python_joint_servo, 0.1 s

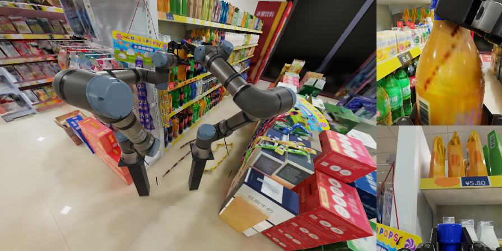R joints -70 -58 -106 -171 242 -167, 383 -114 1248, 58 72 38, 78 -63 0, 32. L joints -116 -68 -122 -1 86 1, 391 -114 1139, 84 -50 -19, -51 -86 0, 69. Camera -576 3 1346, 75 -17 -63, -14 -99 9
right.servo_j([-1.214, -1.012, -1.843, -2.983, 4.219, -2.919])
right.gripper.move(0.032)
left.servo_j([-2.029, -1.193, -2.123, -0.019, 1.496, 0.012])
left.gripper.move(0.069)

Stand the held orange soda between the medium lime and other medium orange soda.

right.gripper.move(0.000)
left.gripper.move(0.088)
